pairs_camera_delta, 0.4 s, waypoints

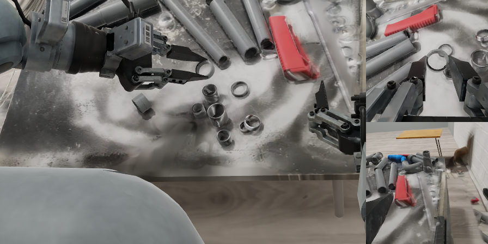R 218 -54 682, 7 -66 75, 98 -11 -19, 101. L 25 -77 825, 91 11 39, 3 95 -32, 26. Camera 699, -25 -52 -82

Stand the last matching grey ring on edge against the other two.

L: position x=-34 y=+12 z=-3 rotation rx=+37.2 ry=-0.7 rz=+12.8 grip=-4
